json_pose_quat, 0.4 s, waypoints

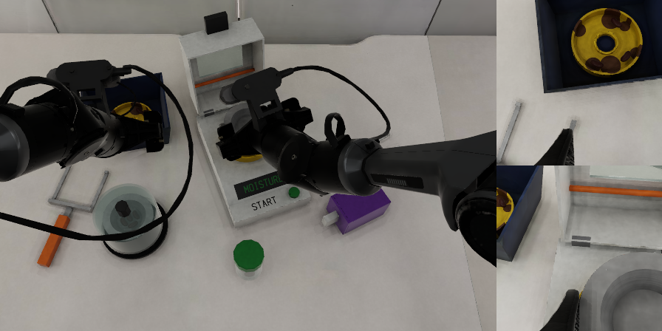R 416 14 113, 69 36 -63, 46 -89 -1, 78. L 368 205 140, 51 5 -86, 11 -99 1, 96. Camera 3 7 713, 49 1 -87, 1 -100 0
{"right": {"position": [0.416, 0.014, 0.113], "rotation": [0.103, -0.879, -0.210, -0.416], "gripper": 0.078}, "left": {"position": [0.368, 0.205, 0.140], "rotation": [0.010, -0.963, -0.055, -0.263], "gripper": 0.096}}

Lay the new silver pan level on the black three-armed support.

{"right": {"position": [0.420, 0.016, 0.103], "rotation": [0.098, -0.874, -0.208, -0.427], "gripper": 0.072}, "left": {"gripper": 0.097}}
